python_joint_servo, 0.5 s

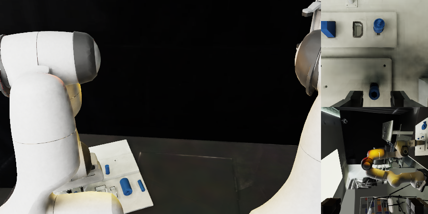R joints 7 6 -44 -95 67 32 17, 401 -310 615, -40 91 -10, 4 -10 -99, 78. L joints 11 17 2 -159 -15 176 51, 352 354 42, 1 0 -100, 37 -93 0, 32. Camera -387 31 880, 84 3 -54, 4 -100 0
right.servo_j([0.125, 0.098, -0.768, -1.660, 1.174, 0.565, 0.304])
right.gripper.move(0.078)
left.servo_j([0.191, 0.294, 0.042, -2.777, -0.257, 3.074, 0.888])
left.gripper.move(0.032)

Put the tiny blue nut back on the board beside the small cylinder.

left.servo_j([0.209, 0.327, 0.033, -2.754, -0.256, 3.078, 0.893])
